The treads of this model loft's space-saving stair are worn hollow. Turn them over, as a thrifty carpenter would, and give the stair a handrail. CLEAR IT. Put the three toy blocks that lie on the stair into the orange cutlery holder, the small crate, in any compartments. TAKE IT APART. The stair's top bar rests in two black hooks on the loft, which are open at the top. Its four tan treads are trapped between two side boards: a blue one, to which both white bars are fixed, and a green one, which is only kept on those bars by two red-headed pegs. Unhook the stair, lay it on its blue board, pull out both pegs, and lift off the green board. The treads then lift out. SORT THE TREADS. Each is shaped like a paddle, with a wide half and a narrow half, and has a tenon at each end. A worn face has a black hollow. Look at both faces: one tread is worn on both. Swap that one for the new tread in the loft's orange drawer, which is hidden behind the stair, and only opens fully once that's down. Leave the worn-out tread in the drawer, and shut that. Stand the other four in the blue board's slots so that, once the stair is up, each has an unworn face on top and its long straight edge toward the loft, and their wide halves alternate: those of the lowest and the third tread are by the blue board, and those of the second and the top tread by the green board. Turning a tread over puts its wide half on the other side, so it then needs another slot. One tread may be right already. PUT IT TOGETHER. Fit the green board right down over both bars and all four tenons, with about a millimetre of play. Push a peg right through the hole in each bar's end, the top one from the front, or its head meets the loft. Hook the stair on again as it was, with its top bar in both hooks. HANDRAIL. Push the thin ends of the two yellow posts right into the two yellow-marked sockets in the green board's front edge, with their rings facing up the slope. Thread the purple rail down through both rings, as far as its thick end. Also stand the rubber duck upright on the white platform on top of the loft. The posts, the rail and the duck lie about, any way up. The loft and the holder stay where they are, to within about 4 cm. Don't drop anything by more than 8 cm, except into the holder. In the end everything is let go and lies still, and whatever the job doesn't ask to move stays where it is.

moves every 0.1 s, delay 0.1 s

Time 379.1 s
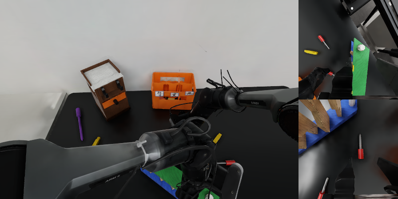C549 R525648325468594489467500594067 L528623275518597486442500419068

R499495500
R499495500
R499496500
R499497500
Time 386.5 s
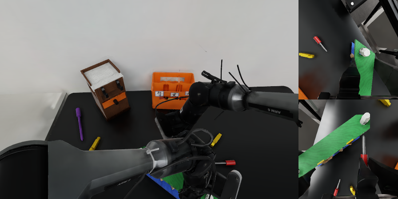C549 R512628312467594487467501594016 L530631274519597487441500419051

R493492500
R492493500
R493493501
R492494501
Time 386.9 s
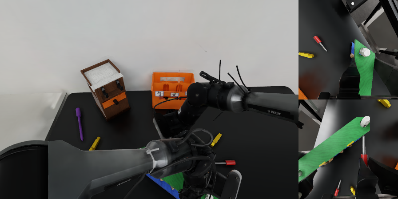C549 R511628311468594488467501594016 L530631274519597487442500419051

R492494501
R492494501
R494495502
R494495502
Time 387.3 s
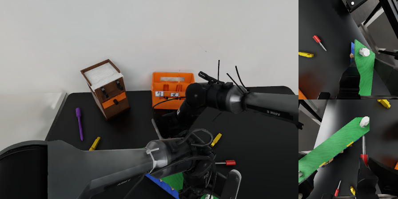C549 R510628311468594488467501594016 L529631274518597486442499418051

R494495501
R494495501
R495495501
R495495501
R495495501
R495495501
R495495501
R495496501
R496497500
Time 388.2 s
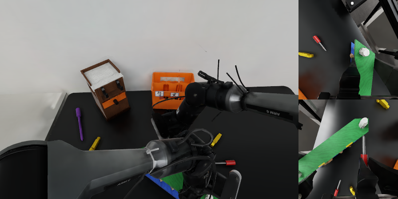C549 R510627312468594489467500594016 L529631273518597486441499419051

R498498500
R500499502
R501499502
R501499502
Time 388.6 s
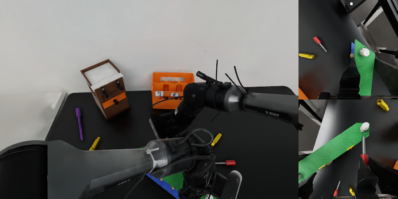C549 R508627311467594489466499594016 L530630274518597486440500420051

R501499502
R501499502
R501499502
R501499502
R501499502
R502500501
R501500501
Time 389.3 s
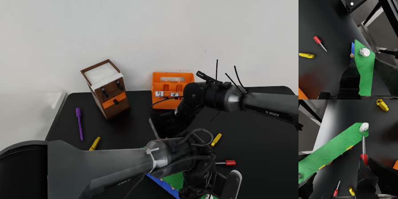C549 R508627311467594489466499594016 L530630274518597486441500419051

hold
R500500501
R498502501
R497503500
R497503500
R497502500
R498502499
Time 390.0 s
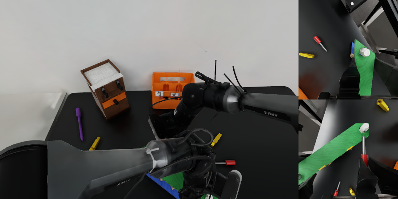C549 R508627311467594489466500594016 L530630274518597486441500419051

R499502500
R499502500
R500502500
R500502500
R500502500
R500502500
R500502500
R500502500
R500502500
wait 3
R499502500500500501500
R498502500
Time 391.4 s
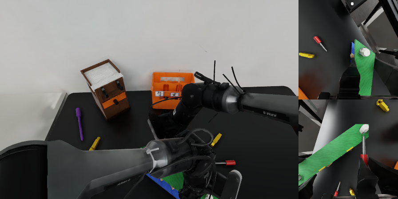C549 R507627311467594488466500594016 L530630274518597487441500419051

R496503499499500503500
R495504498498500504500
R495504498498499504500
R496503497498499503500
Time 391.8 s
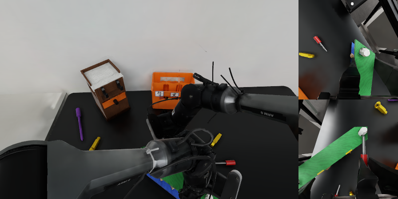C549 R505628311464592488467500594016 L530630274518597487441500419051

R495503497
R494503497
R495502497
R494502497
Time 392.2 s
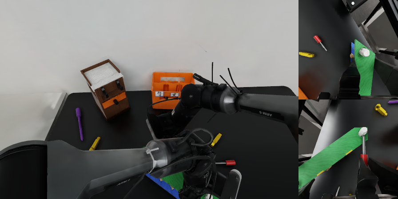C549 R505628310463592486466500594016 L530630274518597487442500419051

R494502497
R495502497
R495502497
R495502497
R495502497
R495502497
R495502497
R495501497
R496501497
R496501497
R496500497
R496500497
R496500497
R496500497
R496500497
R496500498
R496500498
R497500498
R498500498
R500499499
R502499499
R504499500
R506498500
R506498500500499500500
R506498500
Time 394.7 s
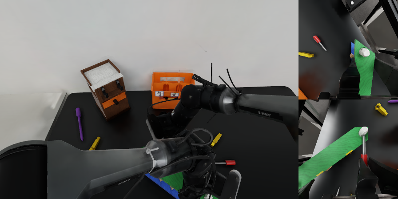C549 R504628310463592486467501594016 L529630274518597486441499419051

R506498500
R506498500
R506498500
R506498500
R506498501
R506498501
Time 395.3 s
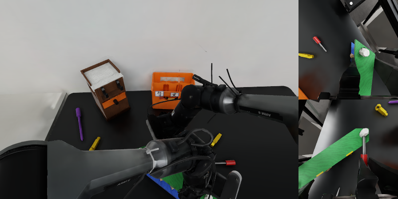C549 R504628310462591486466501594016 L529630273518597486440500420051

R505498501
R505498501
R504498501
R504498501
R504498501
R504498501
R504498501
R504499502
R503499502
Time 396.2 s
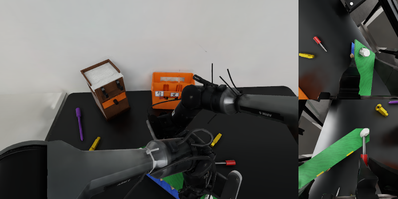C549 R505628310462592486466501594016 L530630274518597487440500420051

R503499502
R502499502
R502499502
R502499502
R502499502
R501499502
R501499501
hold
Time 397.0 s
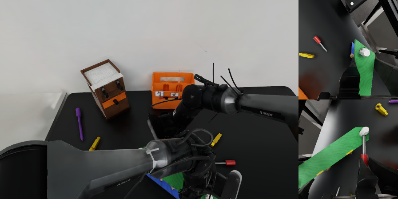C549 R505628310462592486466500594016 L530630274518597487441500420051

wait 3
R501499501
R502499501501500499500
R504500502501501498500
R506500502501501497500
R505501502
R505501502
R503501501
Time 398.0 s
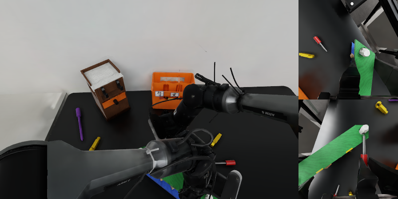C549 R507628311464592488466499594016 L530630274518597487441500419051

R503501501
R502501500
R502501500
R502501500
R502501500
R502501500
R502501500
R501501499500501499500
R500502499
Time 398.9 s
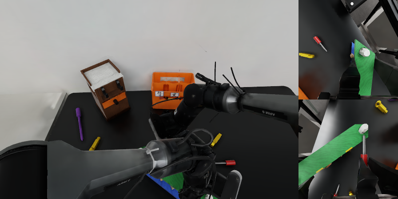C549 R507628311464592488467500594016 L530630274518597487441500419051

R499502498500501498500
R498502498
R498502498
R498502498
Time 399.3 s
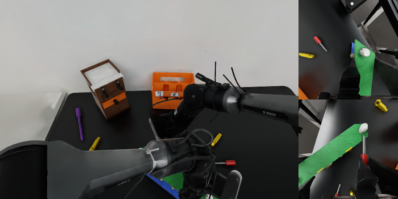C549 R507628311465593488468500595016 L530630274518597487441500419051

R498503498
R498503499
R498503499
R498502499
R498502499
R498503498
R498503498
R498502499
R498503499
R498503499
R498503498
R497503498
R496503498
R496504498
R496504499
R496504499
R496504499
R496504499
R496504499
R496504499
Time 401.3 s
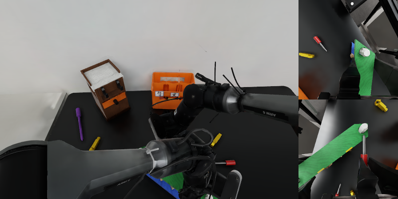C549 R507628311465593488469500595016 L530630274518597487441500419051

R497504498
R498504498
R498504498
R498504498
R498504498
R498504498
R498503498
R499503498
R499503498
R499503498
R500503499
R500503499
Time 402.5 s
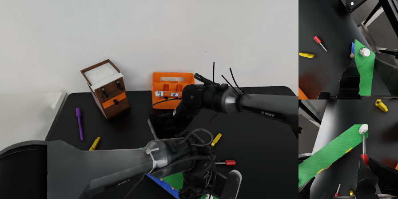C549 R507628311466593488468500595016 L530630274518597487441500419051

R500503498
R500502498
R500502499
R500502499
R500502498
R500502498
R500502498500499499500
R499503498
R499503498
R499503498500499498500
R500503498
R500503498
R501503498
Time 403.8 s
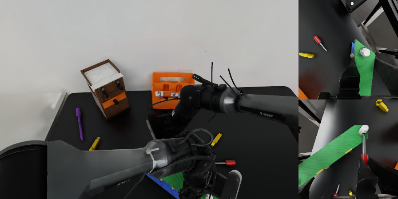C549 R506628311466594489467499594016 L530630274518597487441500419051

R501503498
R501503498
R501503498
R501502499
R500502499
R500502499
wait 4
R501501499500500499500
R501501499500500498500
R501501499501500497500
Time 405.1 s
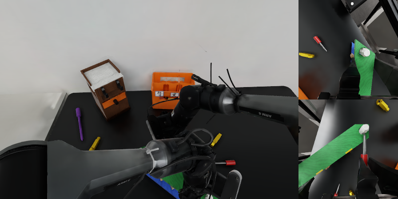C549 R506629311467594489467500594016 L530630274518597487441500419051

R502502500501500496500
R502502500
hold
hold
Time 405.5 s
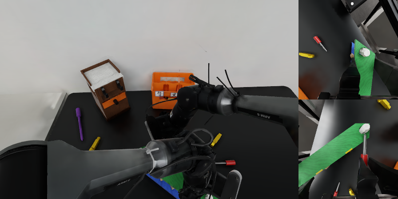C549 R506629311470595490467499594016 L530630274518597487441500419051

hold
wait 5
R501499500500500499500
R502499500501500498500
R502499500501499496500
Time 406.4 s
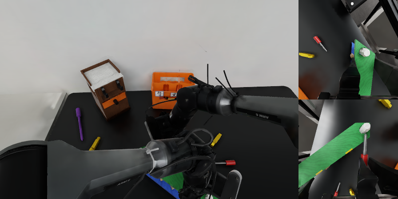C549 R506629311471595490467499595016 L530630274518597487441500419051

R502499499501500496500
R502499499501500497500
R502500499
R502500499
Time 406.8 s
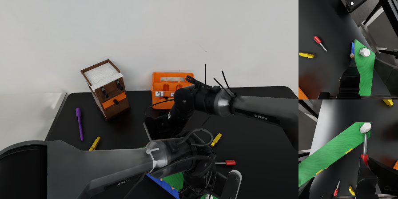C549 R506629311474596492467499594016 L530630274518597487441500419051

R502500499
R502499499
R502499499
R502499500
R502499500
R502499499
R502499499
R502500500
R502500500
R502499500
R501499499500499498500
R501498499501499496500
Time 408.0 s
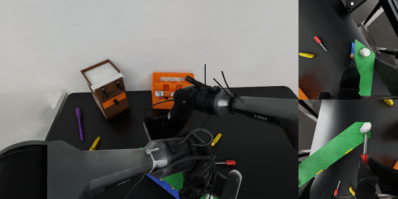C549 R506629311474596492467499595016 L530630274518597487441500419051

R499498498501499495500
R497498497501499494500
R495499496500499496500
R494500495
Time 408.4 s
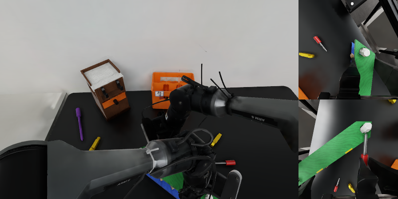C549 R506629311479598494466498594016 L530630274518597487441500419051

R493501495
R493501495
R494500495
R494500496
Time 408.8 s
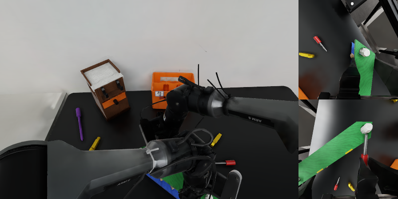C549 R506629311481598495465499594016 L530630274518597487441500419051

R495500496
R495500496
R495500496
R495500496
R495500496
R496500496
R497500497
R498500498
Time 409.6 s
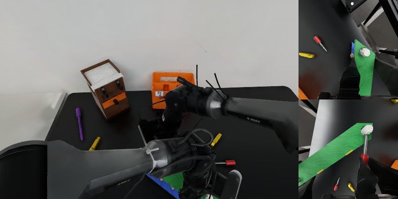C549 R505629311482598494465499594016 L530630274518597487441500419051

R498500498
R498500498
R498500498
R498500498
R498500498
R498500498
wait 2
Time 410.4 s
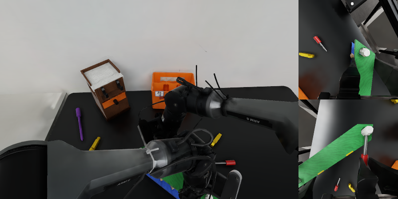C549 R505629310481598494465499594016 L530630274518597487441500419051

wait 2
R498500499
R496500499
R493499498
R491499497501500499500
R490499497
R492499498
R493499500
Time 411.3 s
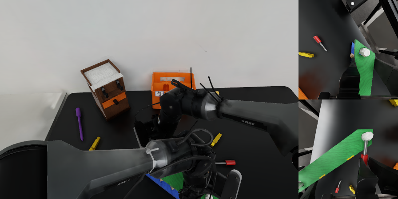C549 R502629308482598493466500594016 L530630274518597487442500419051

R493499500502500499500
R492499500
R494499500
R496499501
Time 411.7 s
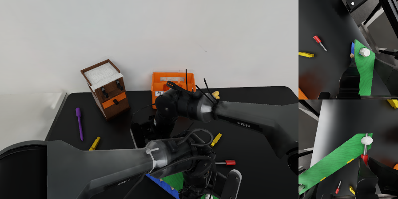C549 R499629308482598494466500594016 L530630274518597486442500419051

R497500501
R497500501
R497499501
R497499501
R497500501
R497500501
R497500501
R497499501
R497499501
R497500501
R497500501
R497499501
R497500501
R497500501501500500515 L501500501501500500517
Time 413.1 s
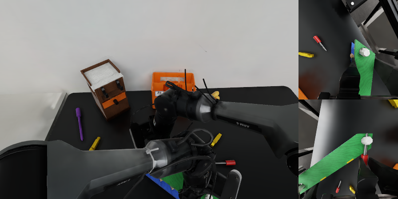C549 R499629308483598494466500594016 L529630274518597486442500419051

R497499501501500500515 L501500501501500500517
R497498503502500500509 L500500500500498500511
R499491507503501502500 L499501500499496501500
R500489509503501502500 L499501501499496501500
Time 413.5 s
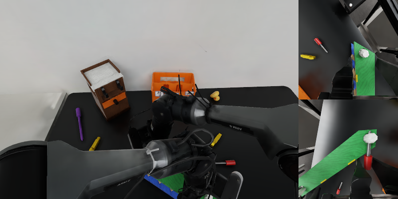C549 R499632305486599492465503594029 L530630274519597487438501421067

R500489510503501502500 L499501500499495501500
R500489510503501502500 L499501500499495501500
R500485510503501502500 L499501501499495501500
R501482510504501502500 L498501500499495502500
